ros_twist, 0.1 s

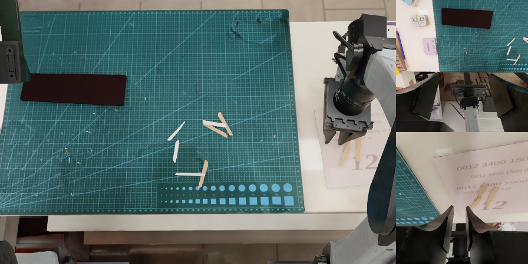R 267 -264 37, 0 1 -100, -14 -99 -1, 21. L 273 275 306, 45 -1 -89, 1 -100 2, 87. Camera -6 -10 850, 33 1 -94, -1 -100 -1

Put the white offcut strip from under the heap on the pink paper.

right_twist: {linear: {x: -0.008, y: 0.076, z: -0.005}, angular: {x: 0.00, y: 0.01, z: 0.03}}
right_gripper: {position: 0.021}
left_twist: {linear: {x: 0.000, y: 0.000, z: 0.000}, angular: {x: 0.00, y: 0.00, z: 0.00}}
left_gripper: {position: 0.087}
